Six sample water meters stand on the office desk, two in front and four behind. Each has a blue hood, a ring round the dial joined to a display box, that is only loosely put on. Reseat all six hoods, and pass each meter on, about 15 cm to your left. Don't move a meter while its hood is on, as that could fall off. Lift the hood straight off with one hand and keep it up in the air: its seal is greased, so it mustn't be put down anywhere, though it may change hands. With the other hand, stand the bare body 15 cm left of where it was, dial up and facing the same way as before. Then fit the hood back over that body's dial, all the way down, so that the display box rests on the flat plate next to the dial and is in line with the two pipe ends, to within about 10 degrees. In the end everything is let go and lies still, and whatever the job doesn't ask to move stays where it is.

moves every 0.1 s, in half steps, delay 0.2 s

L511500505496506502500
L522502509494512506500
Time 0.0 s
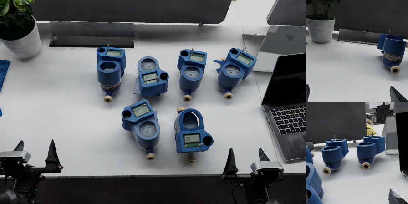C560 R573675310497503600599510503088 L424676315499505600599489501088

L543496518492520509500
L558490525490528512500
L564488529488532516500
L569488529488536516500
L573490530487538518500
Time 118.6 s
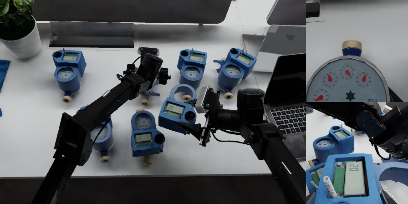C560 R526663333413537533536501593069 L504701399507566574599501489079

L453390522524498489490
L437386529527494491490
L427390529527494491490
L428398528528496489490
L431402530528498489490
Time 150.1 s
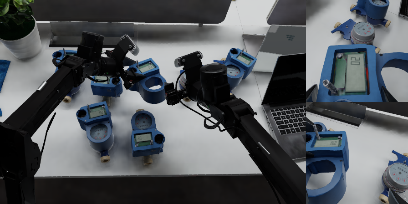C560 R525660360460556572589505545087 L494669374578553534547487413069

L460492470499508497490
L458494469499508497490
L450496463499508497490
L440490457498510496490
L456492472499506497490
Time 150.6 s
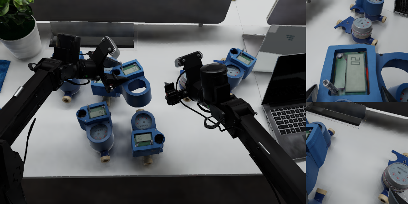C560 R525660360460556572589505545087 L481665368579551533544489411069

R506510509498504499500 L457494478498508496490
R513522517495510497500 L449492480498510496490
R516526520492510497500 L442488482498510496490
R527538529489516495500 L453486492500508496490
R535548539487522494500 L468488494499510494490
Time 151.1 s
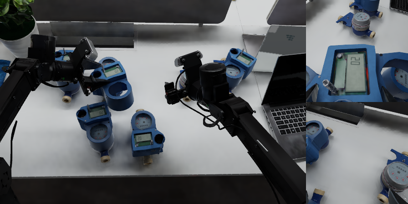C560 R526662362463559572590505543087 L466661366580550533543491410069

R535552539487522494500 L478494498495510492490
R535554539485522493500 L492506495494508494490
R537552542485524493500 L502510494493506496490
R539558543484526492500 L508508491494506494490
R529540525489518495500 L510508492493506493490
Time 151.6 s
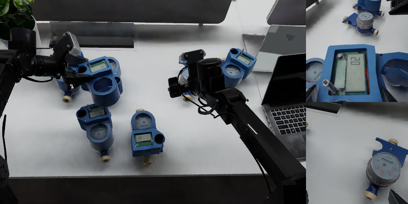C560 R533673371477567570596504528087 L459658367581549533541493409069

R526534523490516496500 L510508492493506493490
R523530527490516496500 L508510491493504493490
R526538526490516494500 L506506494495502497490
R524536518490514494500 L505502496
R519524515493512496500
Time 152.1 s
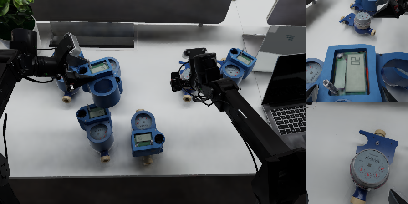C560 R539682378488574566599502516087 L460659366582549530539491408069

R516518512495510497500
R514516509497508498500
R514516509497508498500
R512514507497508498500
R511514509495508497500
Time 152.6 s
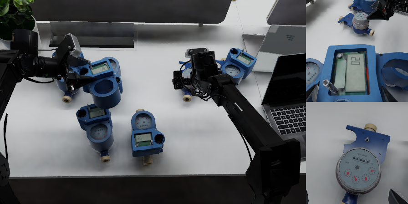C560 R542686381493576564600501510087 L461659365582548530539490408069

R512514507495508497500
R511514505497506498500
R509510501
R506504502
R504504500
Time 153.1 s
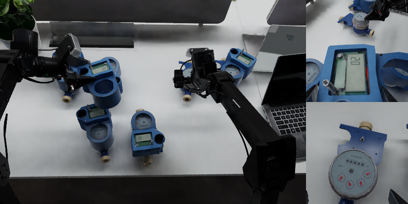C560 R544689383496578562600500507087 L461659365582548529539490408069

R504504500
R504504500
R503504499
hold
hold
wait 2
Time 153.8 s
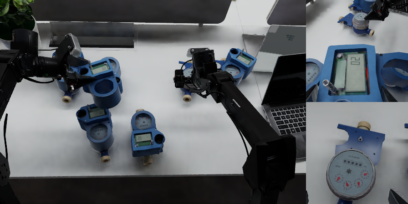C560 R544689383497578562600500506087 L461659365582548529539490408069

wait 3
R499518509
R500536519
R500554526
R501560532
R501552529
R500540526
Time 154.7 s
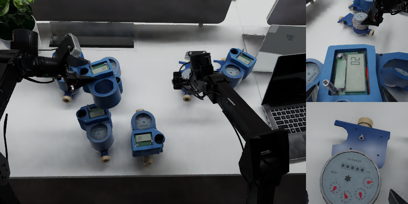C560 R544699387497579562600500505087 L461659365582548529539490408069

R499518521
R497508517
R496498510502500501471
R498496506502500501471
R501494503500500500481
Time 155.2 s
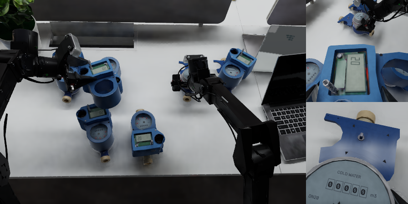C560 R544706390497579562600500505078 L461659365582548529539490408069

R501494503500500500481
R501494503500500500481
R501476510506500502490
R498458518512500503490
R496426526519500503490
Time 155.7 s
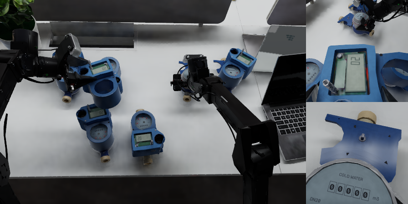C560 R544706390498579561600499505078 L461659365582548529539490408069

R496394533526500504490
R468390532526500507490
R439386533526502507490
R435394532526500507490
R424416527523500508490
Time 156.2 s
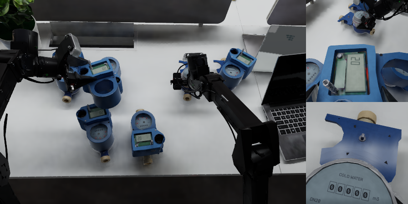C560 R541701390498579561600499504078 L461659365582548529539490408069

R427442522520502506490
R435450520517506503490
R428442523518506505490
R424432527522506507490
R425430528523506508490
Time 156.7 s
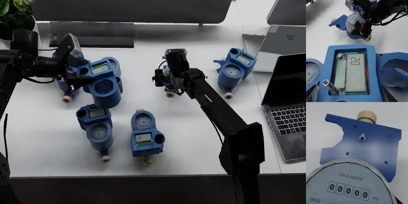C560 R523699390496579561600500507078 L461659365582548529539490408069

R427436525522506507490
R427442522520506506490
R454442523518506505490
R481454523518506505490
R502466527518508505490
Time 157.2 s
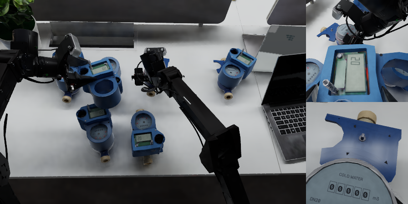C560 R506699390494578562600501508078 L461659365582548529539490408069

R511484528514508504490
R509494523511506502490
R505496515507504500490
R498494511507502500490
R498494511507502500490
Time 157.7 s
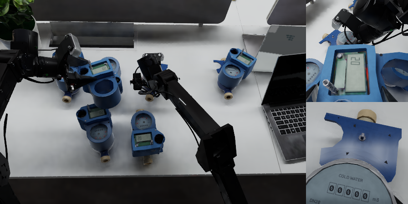C560 R508706389497581558600500506078 L461659365582548529539490408069

R498496511507502500490
R498496511506502502514
R498494511506502502510
R499496509503500502509
hold
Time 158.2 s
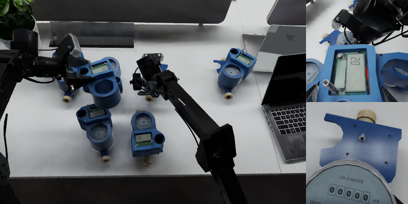C560 R507705390497579561600500505086 L461659365582548529539490408069

hold
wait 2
R500488493
R501476487
R500462481
R498450480
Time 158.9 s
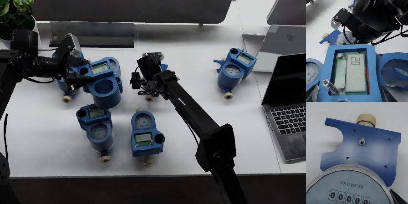C560 R508705390498580560600499505087 L461659365582548529539490408069

R497442475
R500440469
R502444471
R503452476
R504474486
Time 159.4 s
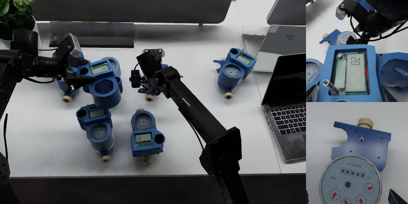C560 R507693385496580560600500506087 L461659365582548529539490408069

R504488493
R502492497
R501490498
R501490498
R501492498
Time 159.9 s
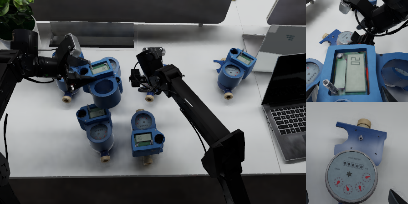C560 R508691383497580560600500506087 L461659365582548529539490408069

R501492498
hold
hold
hold
hold
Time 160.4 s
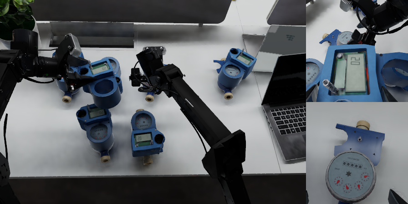C560 R508689383497580560600500505087 L461659365582548529539490408069

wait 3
R507492485503498499500
R515484472506494499500
R522470457509490496500
R525462449514486497500
R521470459511488498500
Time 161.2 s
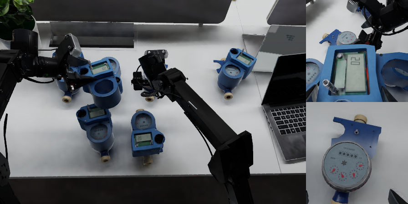C560 R511688377497579561600498508087 L461659365582548529539490408069

R520470461511488498500
R524474451509486496500
R526470443509484496500
R525466445511484498500 L505496510501502498490
R525468445509482496500 L512492519
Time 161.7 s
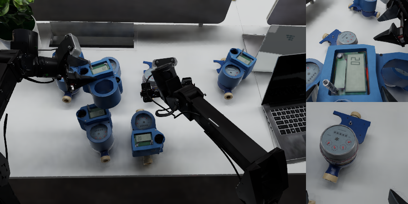C560 R518680364493574567598495517087 L461659365582548529539490408069

R524470444509482496500 L515490521
R500460469508486495500 L525484535501504498490
R479450496507488497500 L534478550504506498490
R477464507502492497500 L528486542
R483484513 L539498532499504497490
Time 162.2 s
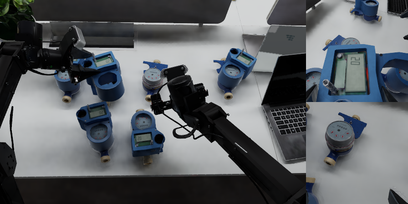C560 R521669355486568572596491526087 L465655374584547529536493407069

R482494517496498495500 L553504531499504497490
R482494517 L559508530
R489500510 L563518521503502499490
R495508504 L560526514
R499510502 L561528512504500500490
